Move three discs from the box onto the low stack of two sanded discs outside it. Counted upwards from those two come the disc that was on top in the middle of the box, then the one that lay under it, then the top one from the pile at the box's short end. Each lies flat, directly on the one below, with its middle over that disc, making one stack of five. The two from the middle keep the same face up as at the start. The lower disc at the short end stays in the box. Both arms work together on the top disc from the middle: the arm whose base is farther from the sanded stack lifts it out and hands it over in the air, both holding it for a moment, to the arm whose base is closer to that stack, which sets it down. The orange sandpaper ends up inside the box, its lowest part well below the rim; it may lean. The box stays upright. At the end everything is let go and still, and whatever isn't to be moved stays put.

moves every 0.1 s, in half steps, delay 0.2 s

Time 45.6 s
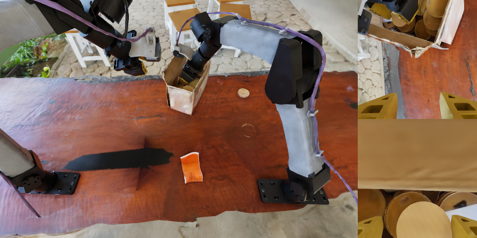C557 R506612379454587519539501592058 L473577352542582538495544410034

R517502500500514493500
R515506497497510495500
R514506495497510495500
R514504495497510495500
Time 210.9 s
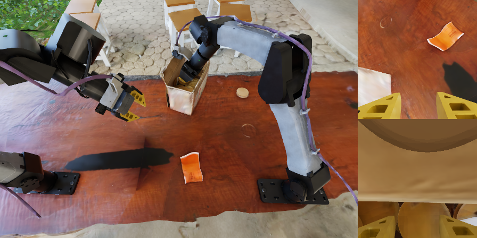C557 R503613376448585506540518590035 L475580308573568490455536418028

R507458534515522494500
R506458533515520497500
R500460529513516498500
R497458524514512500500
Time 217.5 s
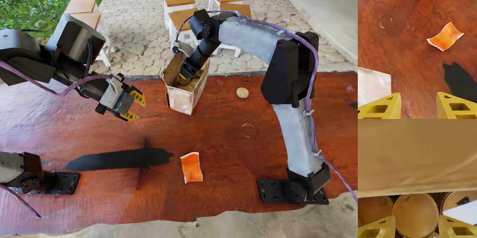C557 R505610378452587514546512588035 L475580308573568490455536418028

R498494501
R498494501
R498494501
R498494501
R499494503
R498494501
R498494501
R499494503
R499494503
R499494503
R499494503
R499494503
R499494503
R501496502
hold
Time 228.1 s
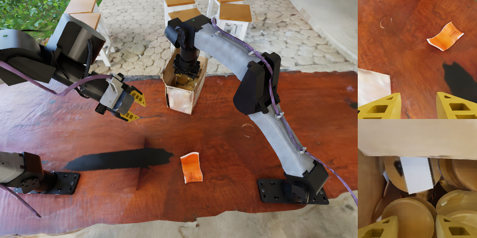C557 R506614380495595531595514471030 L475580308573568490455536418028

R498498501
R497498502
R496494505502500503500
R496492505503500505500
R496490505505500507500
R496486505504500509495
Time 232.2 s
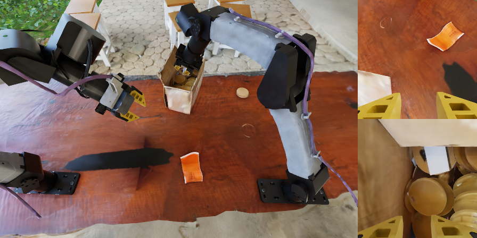C557 R501604378467590529587541473021 L475580308573568490455536418028

R500510500
R500510500
R498508501
R498508501
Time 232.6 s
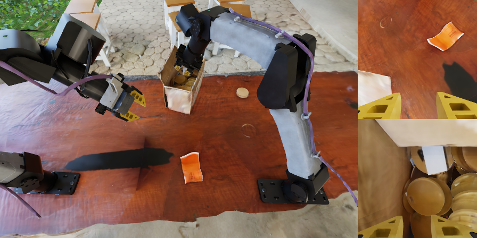C557 R502605378467590529587541473021 L475580308573568490455536418028

R498504501
R498498501
R498494501
R498492501
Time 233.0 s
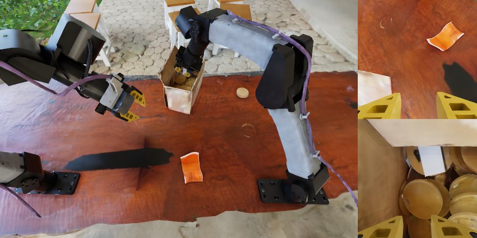C557 R502607378468591528588539472021 L475580308573568490455536418028

R498492501
R498492501 L500492529493498493500
R498492501 L498486557486496487500
R498494501 L499480583480494482500
R498494501 L506478561484500484500
R498494501 L509476555485504479518
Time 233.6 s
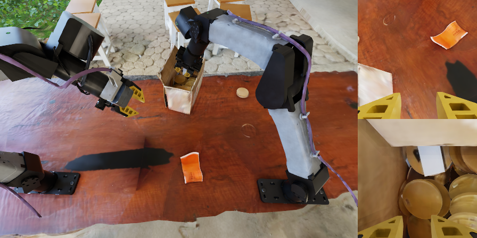C557 R502607378468591528588539472021 L474580314575566490460533415028

R498494501 L508476558484506477518
R498494501 L505478577483502475510
R498494501 L507482559489504481500
R498494501 L509492552488506479536
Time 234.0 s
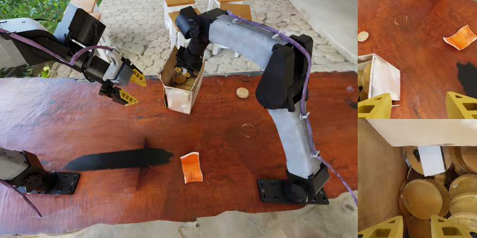C557 R502607378468591528588539472021 L473579325579560488466527410045

R498494501 L510498556487506477536
R498494501 L507506578485502474518
R500496500 L506506564488502479500
L508508560489502476500
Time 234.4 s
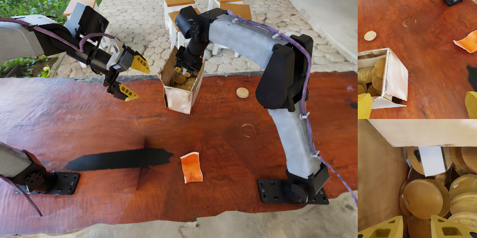C557 R502606378468590528588539472021 L473580335583553485469522407081

L509506562487502475500
L507514578486500473500
L506512564488500479500
L505518560486500480500
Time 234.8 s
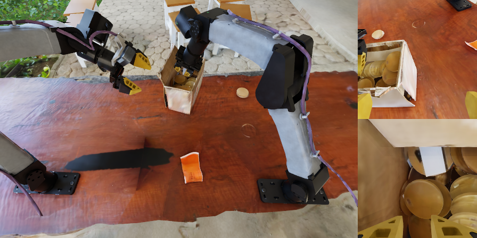C557 R502606378468590528587540472021 L473585346588545483473517405081

L505520560485500479500
L503530571483500475500
L501528558485500481500
L500534553485500481500
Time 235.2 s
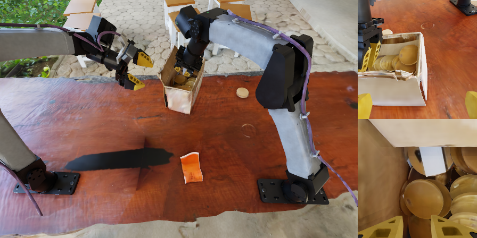C557 R502606378468590528587540472021 L473590355591538482476513404081

L503532554486500480500
L503542564485498479500
L500538553487498482500
L505542550486500483500
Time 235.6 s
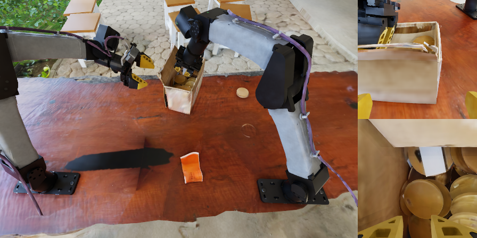C557 R502606378468590528588540472021 L472598364593531482479507403081

R498496501 L514540551487500482500
R498494501 L518552558486500480500
R498494501 L511542544487500485500
R498494501 L519536535492508488500
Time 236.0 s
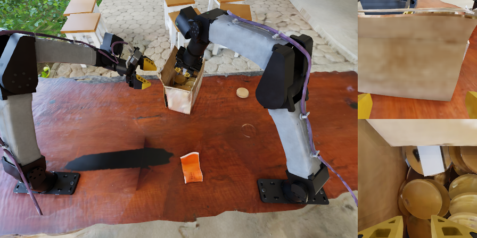C557 R502607378468591528588539472021 L474606372595524482481502402081

R498494501 L532524532498518489500
R498494501 L544522525500524493500
R498494501 L544536504493524497500
R498494501 L538548481487522502500
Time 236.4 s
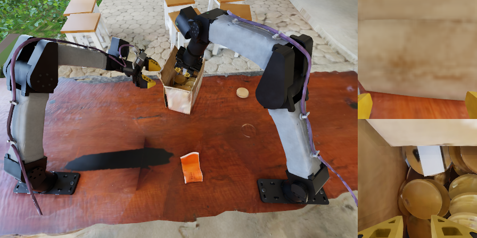C557 R502607378468591528588539472021 L477611380596519480480503402081

R498494501 L527542469484518501500
R498494501 L524538471484516501500
R498496501 L520532476486516500500
R498496501 L520528484487514499500
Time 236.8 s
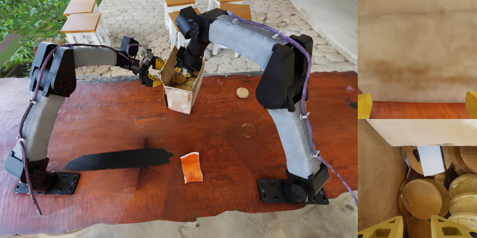C557 R502607378468591528588539472021 L483614382595519474472504404081

R498494501 L520530479487514499500
R498496501 L518532473484514501500
R498496501 L520532476486514500500
R498496501 L520532476486512500500
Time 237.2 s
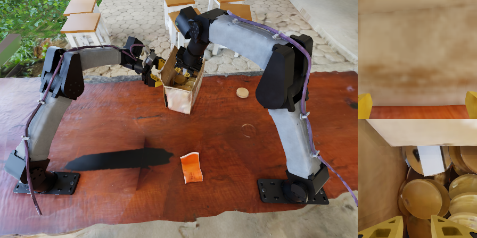C557 R502607378468591528588539472021 L485615383593519470469505405081

R498496501 L513530474484510501500
R498496501 L508526473484508501500
R498496501 L506522477486508500500
L504520478486506500500
